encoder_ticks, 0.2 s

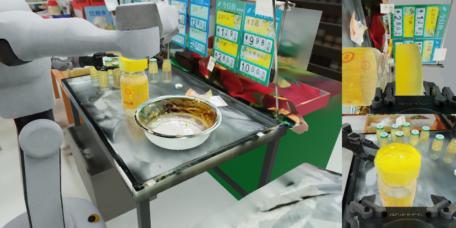R joints 32 45 -70 97 68 -29 -41, 489 13 352, 8 74 -67, 99 -10 1, 102. L joints 110 -46 -45 -118 -128 23 13, 430 216 286, 82 -58 0, 0 0 100, 54. Camera -8 -1005 702, 46 74 -49, 85 -53 0
2410,2557,1253,3151,2823,1714,1580,102,3300,1528,1536,705,588,2309,2192,54

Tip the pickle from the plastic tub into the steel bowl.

2410,2557,1253,3151,2823,1714,1580,102,3300,1528,1537,705,590,2309,2194,43
